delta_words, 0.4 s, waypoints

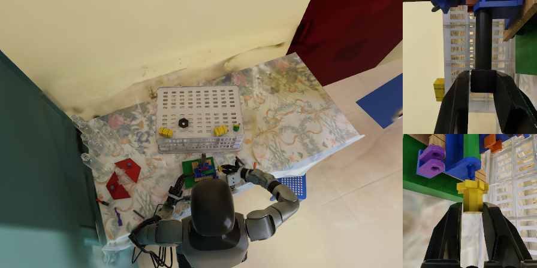R 109 1083 333, -78 50 37, -12 -70 71, 16. L -83 1079 293, 38 -7 92, -2 100 8, 20. Camera 1163, 0 90 43, 100 0 0

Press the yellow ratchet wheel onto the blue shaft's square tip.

R left 8 down 1 near 2 tipaway 0 close 16 L right 7 up 3 near 1 cw 1 tipright 1 close 20
